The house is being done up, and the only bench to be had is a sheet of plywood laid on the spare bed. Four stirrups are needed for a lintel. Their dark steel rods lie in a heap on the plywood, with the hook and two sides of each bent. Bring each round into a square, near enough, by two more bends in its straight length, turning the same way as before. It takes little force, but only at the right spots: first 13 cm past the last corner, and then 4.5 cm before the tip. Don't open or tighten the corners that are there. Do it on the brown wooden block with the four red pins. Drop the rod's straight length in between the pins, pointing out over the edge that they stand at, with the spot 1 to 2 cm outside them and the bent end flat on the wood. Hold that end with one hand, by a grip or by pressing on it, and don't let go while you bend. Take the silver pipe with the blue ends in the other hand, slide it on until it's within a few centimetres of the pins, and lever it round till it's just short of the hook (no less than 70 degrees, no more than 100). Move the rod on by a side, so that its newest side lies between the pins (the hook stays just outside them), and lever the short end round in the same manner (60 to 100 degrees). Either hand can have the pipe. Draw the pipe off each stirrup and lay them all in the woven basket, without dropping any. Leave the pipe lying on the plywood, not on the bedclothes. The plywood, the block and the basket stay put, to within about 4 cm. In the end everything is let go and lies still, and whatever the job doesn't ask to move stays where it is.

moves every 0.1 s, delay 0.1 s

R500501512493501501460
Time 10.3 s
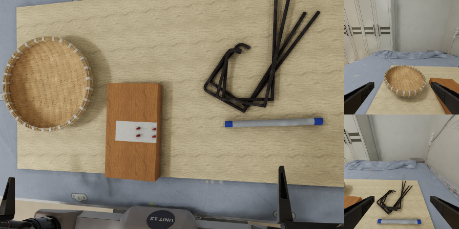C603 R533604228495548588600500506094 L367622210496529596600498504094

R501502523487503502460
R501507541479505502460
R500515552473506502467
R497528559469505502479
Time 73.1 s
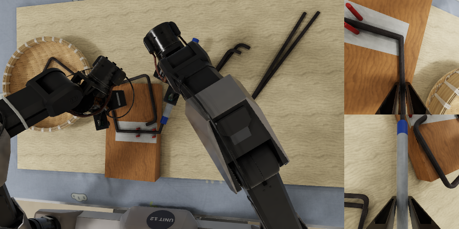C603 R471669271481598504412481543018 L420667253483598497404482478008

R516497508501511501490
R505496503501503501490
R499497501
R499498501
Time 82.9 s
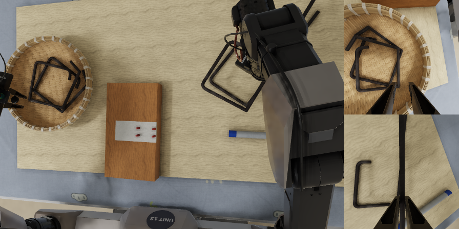C603 R521660267512598483585481451008 L360653255496599484479484404020

hold
R495498497500502499492
R489497495500504499492
R477495491500507500492
R470493487500510500492
R459494483500513501492
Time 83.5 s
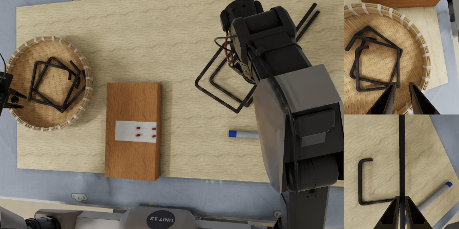C603 R516659265512598482579480442008 L360653255496599484479484404020

R452496479500516501492
R443499474499519501492
R437500471499521501492
R434502471499521501492
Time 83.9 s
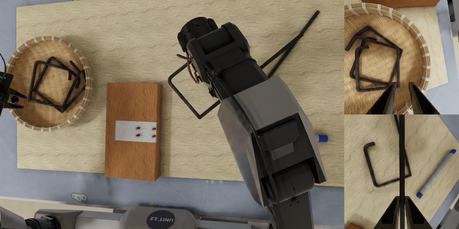C603 R493657255505598480555481419008 L360653255496599484479484404020

R433503471499521501492
R433504471499521501492
R433504471499521501492
R440506474499519501492
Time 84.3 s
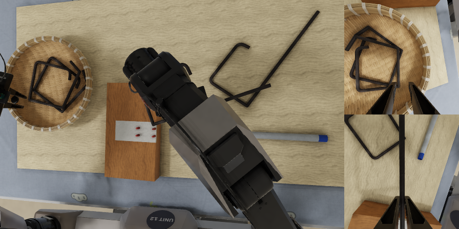C603 R467657244497598480523481404008 L360653255496599484479484404020

R447509476499516500492
R458511480499513500492
R464512483499510500492
R475510488499507500492
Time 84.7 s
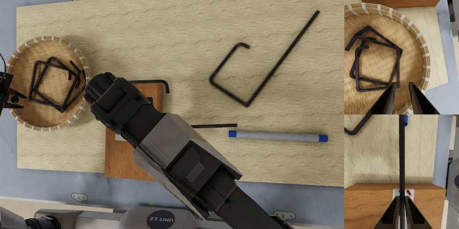C603 R450659236493598481501481402008 L360653255496599484479484404020

R482509492500505500492
R491506495
R496503498
R498502500
